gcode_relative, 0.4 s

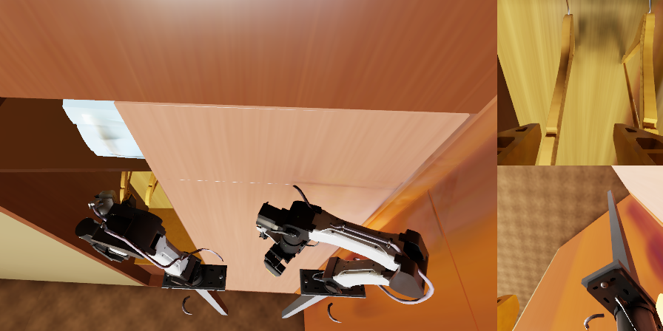R 47 -61 147, -15 4 -99, 76 -64 -14, 94. L 232 504 146, 99 8 -8, 8 -100 3, 49. Camera -171 42 985, 54 2 -84, 5 -100 0

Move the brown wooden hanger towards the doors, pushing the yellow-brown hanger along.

T2 G91 G1 X-2.0 Y12.0 Z-4.6 A0.0 B-0.2 C0.4 S50.4
